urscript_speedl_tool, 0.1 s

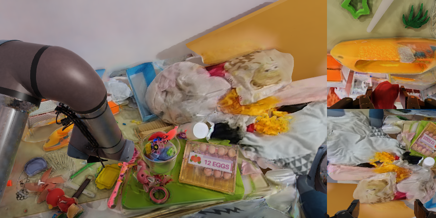R 527 328 707, -10 87 49, -97 2 -24, 88. L -382 839 869, -46 64 61, -80 -1 -59, 48. Camera 964, 0 67 74, 100 0 0

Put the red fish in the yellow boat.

speedl(in_tool([0.000, 0.000, 0.000, 0.00, 0.00, 0.00]), a=5) # right
rq_move(0) # right
speedl(in_tool([0.059, -0.001, 0.051, 0.00, 0.00, 0.00]), a=5) # left
rq_move(233) # left
